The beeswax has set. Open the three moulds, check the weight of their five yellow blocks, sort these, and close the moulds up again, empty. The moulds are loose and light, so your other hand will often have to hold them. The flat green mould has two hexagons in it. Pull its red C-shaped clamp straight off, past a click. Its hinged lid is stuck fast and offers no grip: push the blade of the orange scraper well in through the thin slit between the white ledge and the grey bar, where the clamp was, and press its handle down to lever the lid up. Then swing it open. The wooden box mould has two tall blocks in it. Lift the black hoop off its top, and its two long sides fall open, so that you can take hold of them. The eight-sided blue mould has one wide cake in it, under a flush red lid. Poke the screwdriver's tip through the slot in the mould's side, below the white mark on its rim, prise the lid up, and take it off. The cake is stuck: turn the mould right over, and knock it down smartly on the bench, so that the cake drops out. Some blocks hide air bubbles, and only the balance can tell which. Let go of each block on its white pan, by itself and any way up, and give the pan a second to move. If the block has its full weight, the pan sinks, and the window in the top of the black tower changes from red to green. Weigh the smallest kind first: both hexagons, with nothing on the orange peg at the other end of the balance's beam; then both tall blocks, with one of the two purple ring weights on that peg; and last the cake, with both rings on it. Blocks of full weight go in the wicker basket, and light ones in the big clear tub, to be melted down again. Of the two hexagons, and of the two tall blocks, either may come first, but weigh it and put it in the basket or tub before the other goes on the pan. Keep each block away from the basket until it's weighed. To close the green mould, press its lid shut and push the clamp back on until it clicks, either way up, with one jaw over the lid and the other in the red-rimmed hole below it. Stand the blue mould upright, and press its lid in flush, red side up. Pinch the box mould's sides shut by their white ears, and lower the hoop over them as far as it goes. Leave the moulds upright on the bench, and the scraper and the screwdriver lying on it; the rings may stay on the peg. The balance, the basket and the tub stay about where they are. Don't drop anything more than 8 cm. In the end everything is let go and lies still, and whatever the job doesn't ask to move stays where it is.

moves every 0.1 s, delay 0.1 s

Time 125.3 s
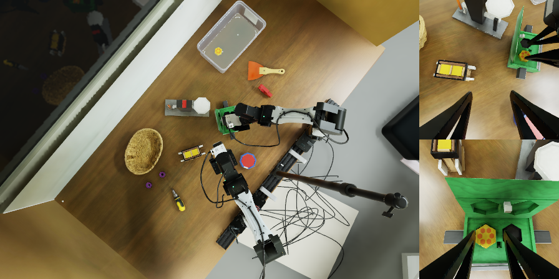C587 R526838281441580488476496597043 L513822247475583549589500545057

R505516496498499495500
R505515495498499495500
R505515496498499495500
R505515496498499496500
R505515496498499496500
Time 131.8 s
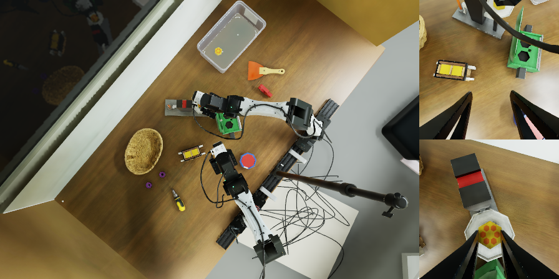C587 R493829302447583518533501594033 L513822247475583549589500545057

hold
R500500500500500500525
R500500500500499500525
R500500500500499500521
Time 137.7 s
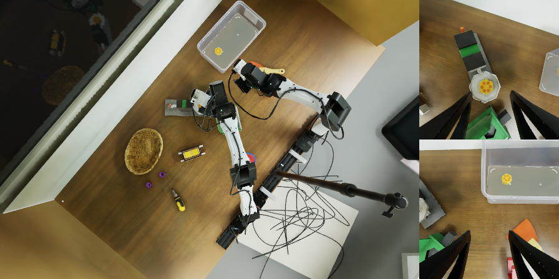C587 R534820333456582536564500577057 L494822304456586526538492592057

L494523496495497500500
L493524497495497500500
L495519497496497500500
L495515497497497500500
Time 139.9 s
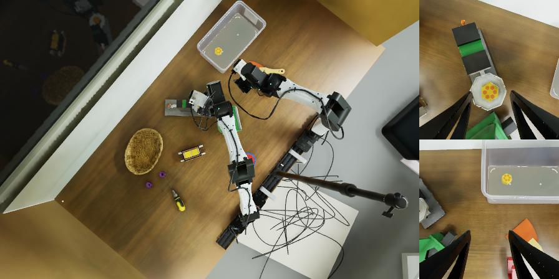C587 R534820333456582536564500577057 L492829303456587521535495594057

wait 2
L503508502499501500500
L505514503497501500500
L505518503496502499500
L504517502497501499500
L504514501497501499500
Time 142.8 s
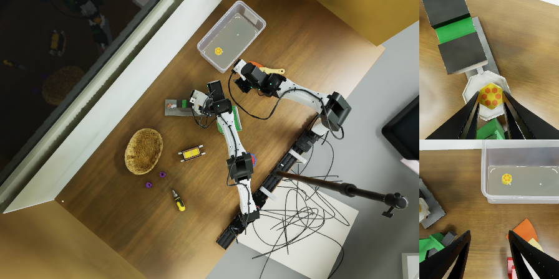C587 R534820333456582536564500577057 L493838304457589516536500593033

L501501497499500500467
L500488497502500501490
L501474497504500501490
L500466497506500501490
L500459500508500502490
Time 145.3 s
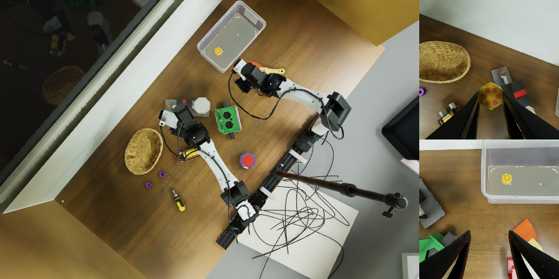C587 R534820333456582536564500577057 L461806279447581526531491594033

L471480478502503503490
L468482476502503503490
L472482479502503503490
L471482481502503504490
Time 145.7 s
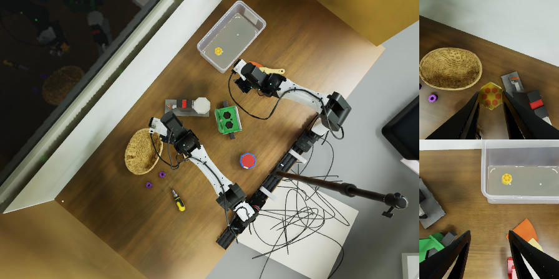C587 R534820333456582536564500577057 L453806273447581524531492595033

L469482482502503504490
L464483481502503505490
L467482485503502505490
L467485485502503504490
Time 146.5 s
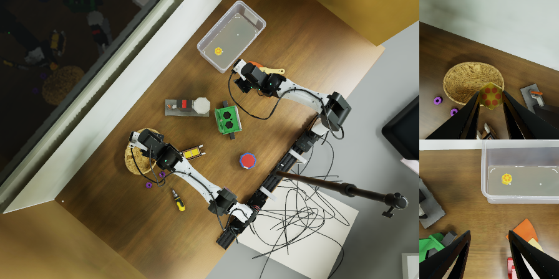C587 R534820333456582536564500577057 L433805256444580522531495595033

L467490483501503503490
L463492479501503503490
L470493482501503503490
L478505487500503501490
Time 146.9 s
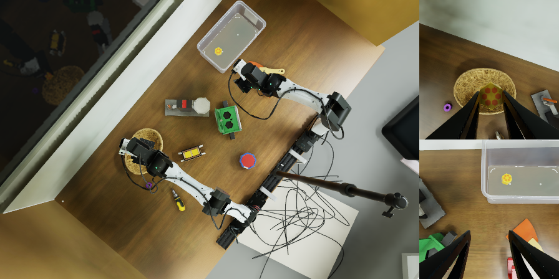C587 R534820333456582536564500577057 L423806249444581520530497595033

L484516493500503500490
L484526496500503499490
L489525497499503498490
L492533494498502496490
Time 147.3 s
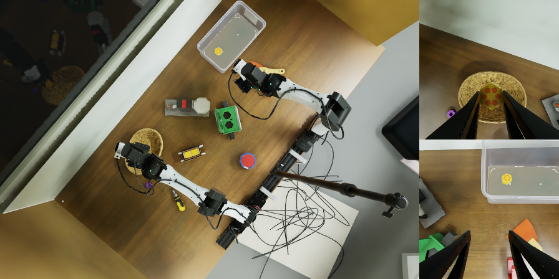C587 R534820333456582536564500577057 L419811246444581520531498595033

L494537495499502496490
L496542496499502496490
L497534497499501496490
L498535497498501495490
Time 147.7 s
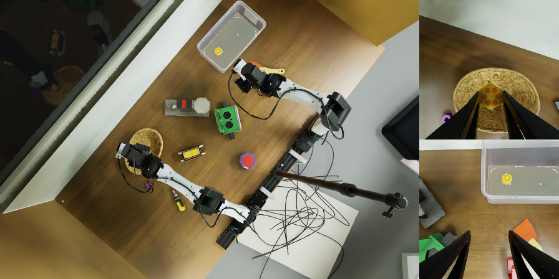C587 R534820333456582536564500577057 L417823245448583518532499595033

L496535497499501496490
L496538497499501496490
L497535497499501496490
L498530500499501496490
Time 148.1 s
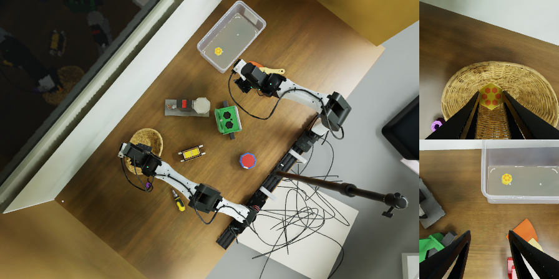C587 R534820333456582536564500577057 L418836245453587515532501595033

L498523503
L498518506501502499490
L498514506
L499513505501502499490
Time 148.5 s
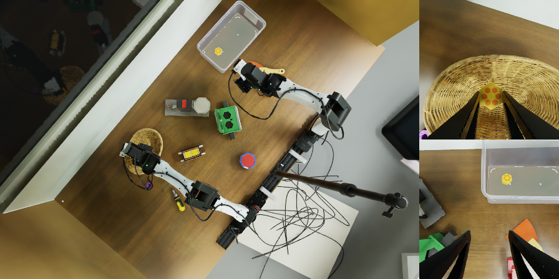C587 R534820333456582536564500577057 L418844245455588514532501595033

L500512506500502498490
L500512506500503498490
L499509508501503499490
L498503510502503501490
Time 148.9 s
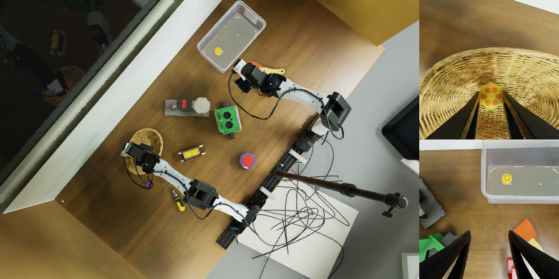C587 R534820333456582536564500577057 L419849245458590512532502595033

L497500511502503501490
L497498510502503501490
L497498509502502501490
L496497508502502501490
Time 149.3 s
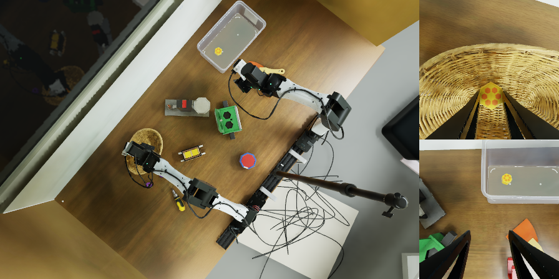C587 R534820333456582536564500577057 L419851245459590512533502594033

L496497508502502501490
L496497508502502501490
L496497508502502501490
L497497507502502501490
L498497505
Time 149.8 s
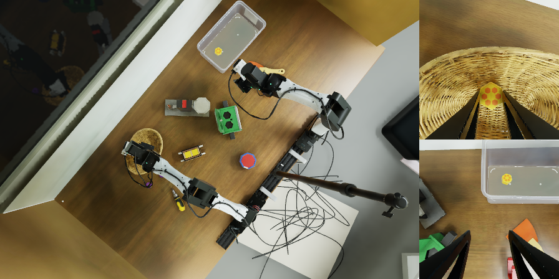C587 R534820333456582536564500577057 L419851246458590513533502594033

L499497503
L499497502
L498497501
L498497501
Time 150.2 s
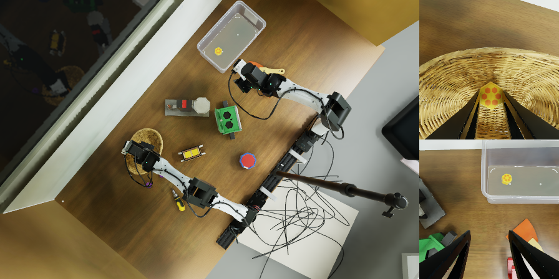C587 R534820333456582536564500577057 L419851247459590514535501594033

L498497500
hold
hold
R514503496502501502500 L499499500500500500515
R528506492504501504500 L499499500500500500515
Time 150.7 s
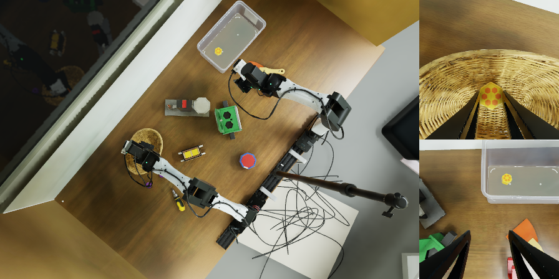C587 R534820333456582536564500577057 L418851248458590515535501594033

R535506489504501504500 L500499499500500500513
R534502490505500504500 L499486500501500502500
R532503490505500504500 L498472501503500504500
R534506490504499503500 L495458502504500507500
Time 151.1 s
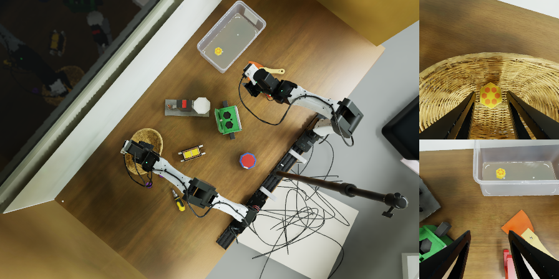C587 R546822330452577541566501575057 L418850248458589515535501594046

R523505493503499502500 L495457502504500507500
R521505492503498502508 L496444502504500507500
R523506490503498503508 L497437501504500506500
R530508488503498503500 L497430502504500506500
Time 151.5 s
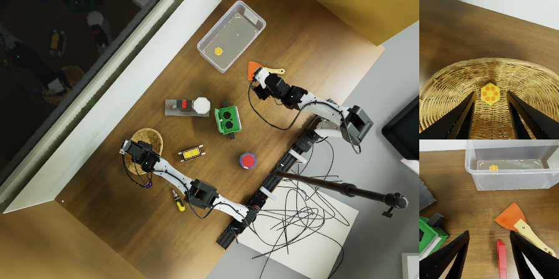C587 R555824328450574546567500574063 L418845248456588516535500594046

R522505490503497503500 L495435503504500507500
R519510490502497503500 L508444509504503506500
R519515490502497503500 L524455515503507505500
R523521488502497502500 L536462520502511503500
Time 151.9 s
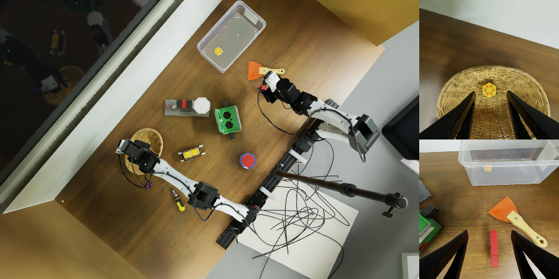C587 R565826326448569550568499573065 L418832249454587518536500593046

R517516490501496501500 L533470517502510502500
R509521492501496501500 L534478513502511502500
R503527494501496501500 L537484508501511501500
R504538492499496499500 L544485507501513501500
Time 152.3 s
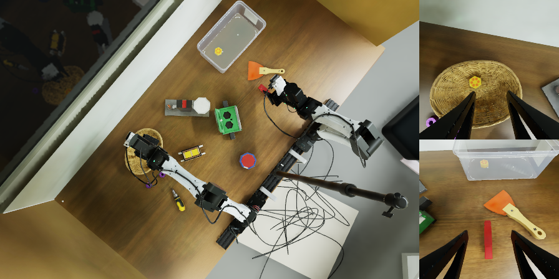C587 R570831324445564553569499573065 L428826256455586524547499589046

R505535492497497497500 L536483508502511502500
R504522493496497497500 L537482509502512502460
R500510495497497498500 L539483508502512502460
R498505497499497499500 L545485509501514501476
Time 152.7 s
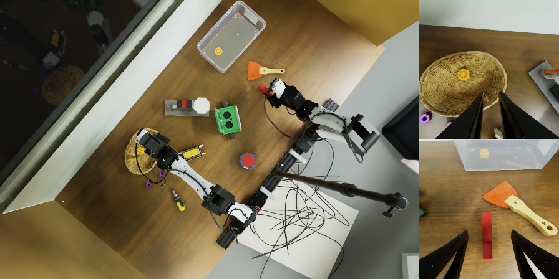C587 R572839323445565552568499573065 L439825260458585530557499582014

R498505496499497499500 L536485507501511501495
R498504496499497499500 L536485508502511502500
R499505496498497499500 L538486507502512502500
R499505496 L546487508502514501500
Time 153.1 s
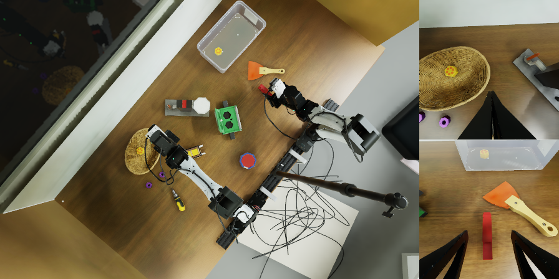C587 R572839323445565552568499573065 L448824263461585535566499575000

R499504497 L536487506502511502500
R500502498 L536486506502511502500
L538488506502511501500
L545489508502513501500
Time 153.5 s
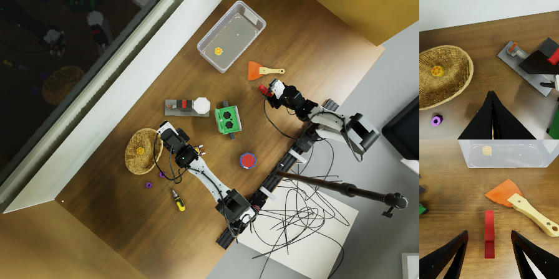C587 R572840322444566550566500575065 L461822267466585541576499565000

L535489506502511501500
L536489505502511501500
L538490505502512501500
L546490507502513501500
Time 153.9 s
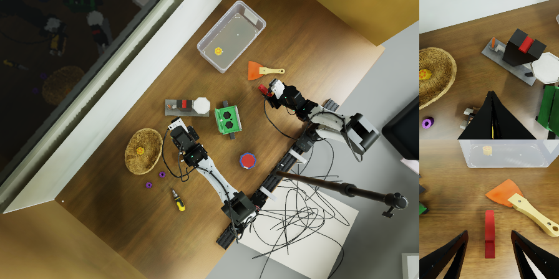C587 R571840322444567549566500575065 L472821271471584545583499555000

L536489505502511501500
L535489504502511501500
L537491504502511501500
L545491506502513501500
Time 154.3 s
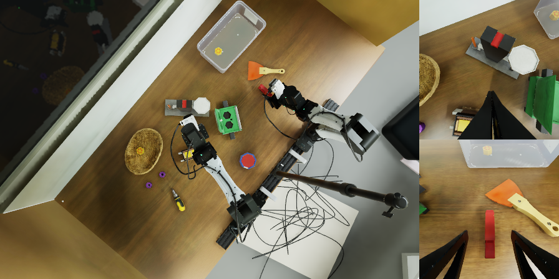C587 R572840322444567549566500575065 L483819275476583550590500544000

L536491504502510501500
L535492503502510501500
L537494503502511501500
L544495505502513501500
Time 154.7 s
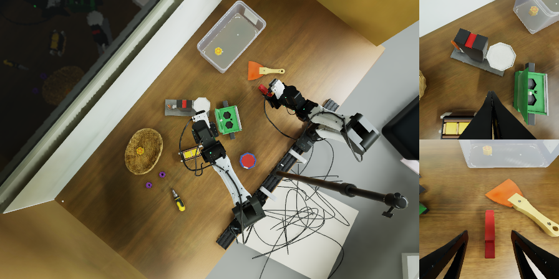C587 R572840322444567549566500575065 L495818279481583553594500533000

L534494503502511500500
L520505498501506500500
L509514495500503499500
L508520492
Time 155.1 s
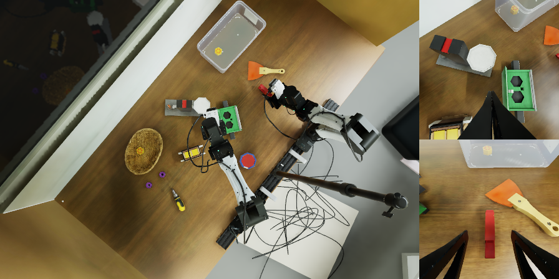C587 R572840322444567549566500575065 L504818283486582556597500523000

L508521493
L508521493497502498500
L507521493497502498500
L506520494497501498500
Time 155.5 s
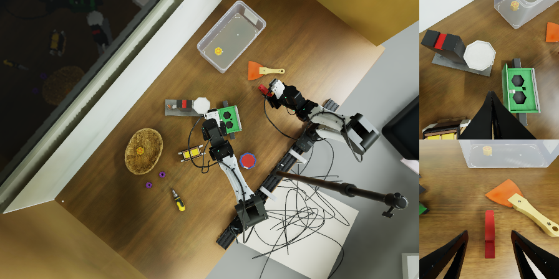C587 R571840322444566550566500575065 L504822282486581557597501522000

L507520493497501498500
L507519493497501498500
L506519493497501498500
L506519493497501498500
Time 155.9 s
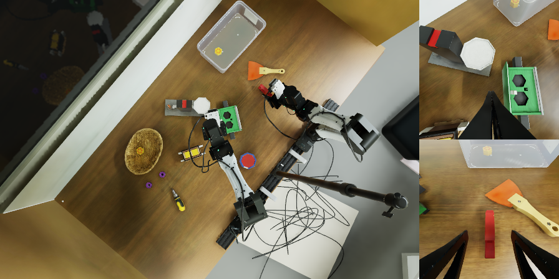C587 R571840322444566550566500575065 L505826283487581556598501522000

L506517493497501498500
L506513492497501498500
L506511493497501498500
L506510493497501498500
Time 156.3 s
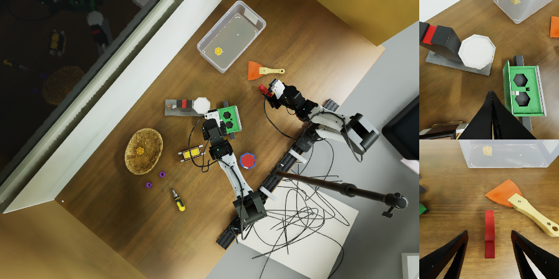C587 R572840322444566550566500575065 L505828283487582556598501521000

L506510493497501498500
L506509493498501498500
L505509493
L503505496
hold
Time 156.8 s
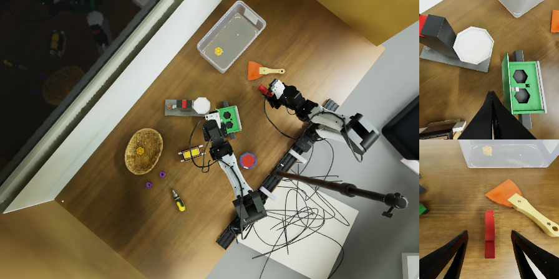C587 R572840322444566550566500575065 L506831281489583554598499521000

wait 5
L500498500
hold
hold
L499498500
L499498500
R501504500499500499500 L512497503
R502508499498500497500 L525496505
R502512498497500496500 L534497507
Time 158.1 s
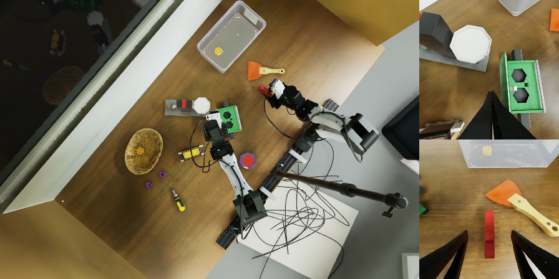C587 R572840322444566550566500575065 L507831281490583554598499520000

R503515497496500495500 L534496507500497501500
R502515496496500496500 L532502505500495500500
R502514496496500496500 L530508505500494500500
R502514496496500496500 L525513504500494500500
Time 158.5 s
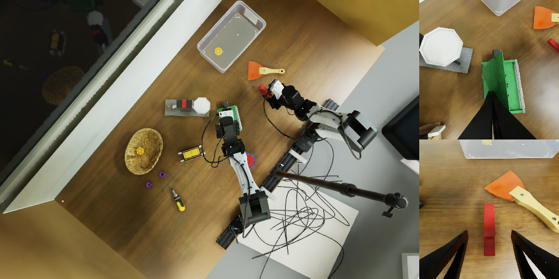C587 R573844322447570547566500575065 L520831284491583554599500516000

R502513496496500496500 L520515503500494500500
R502510497497500497500 L513516501499495500500
R501509497497500497500 L507519499497495500500
R501509497497500497500 L503522498497495500500
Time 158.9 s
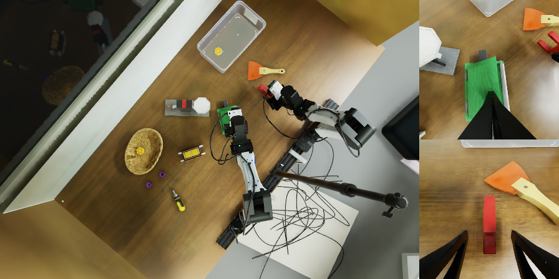C587 R573847321449574545566500575065 L529834287491582557599499516000

R501509497497500497500 L502523498497495500500
R500507498 L501523496496496500500
R500505499 L499518496496496500500
R499504499 L497518496496496501500
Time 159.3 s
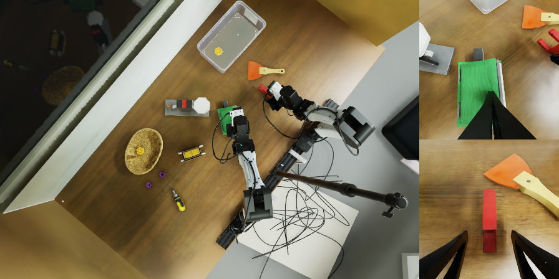C587 R574849320451576543566500575065 L532837287491582557598499517000

R499503500 L497518496496496501500
R499503500 L497520496496496501500
R498502500 L497520496496497501500
R498502500 L497517496497497501500
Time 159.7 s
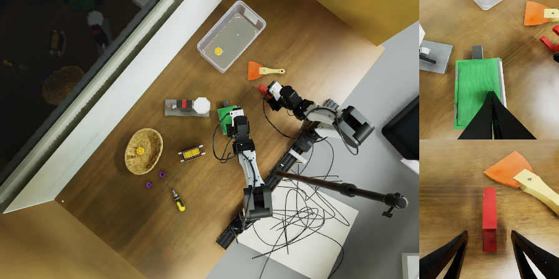C587 R574850320452577543566500575065 L532840287491582557598499518000

L497515496497497500500
L497515495496497500500
L497515495495497500500
L497514495496497500500
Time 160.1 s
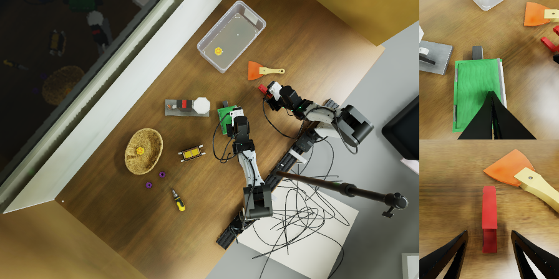C587 R574851320452577542566500575065 L532840288490581558598499518000

L497514495496497500500
L497514495496497500500
L497511495496497501500
L498503497
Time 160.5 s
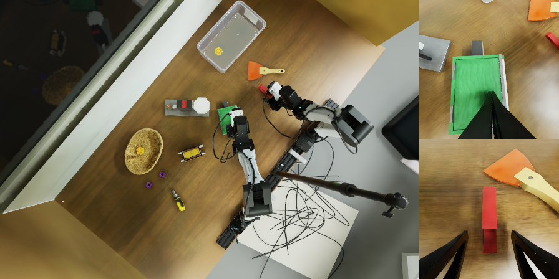C587 R574851320452577542567500575065 L532843287490583556598499519000

L498502498
L498503498
L498502498
L498502498
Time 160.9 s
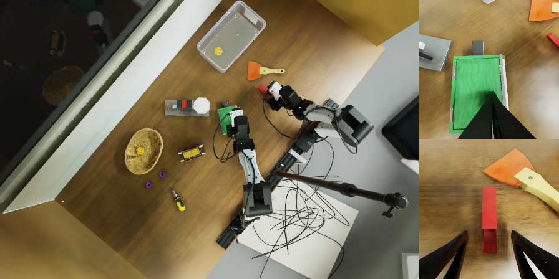C587 R574851320452577542567500575065 L532843287489583555598499520000

L498501499
L498501499
L498501499
hold
R500499500500500500460 L498486502504500501540
R500499500500500500460 L497471505508500501540
R500499500500500500460 L497457507511499501538
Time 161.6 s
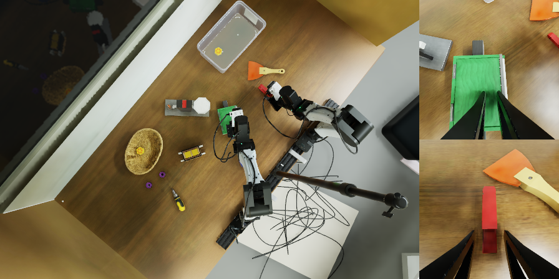C587 R574851320452577543567500575034 L532843287488583555598500521028

R500499501500500500474 L497454508513499501517
R497490502501499501485 L494457497517499502508
R494481503502499502485 L490466482520498502500
R491473505504499504485 L488476468519498503500
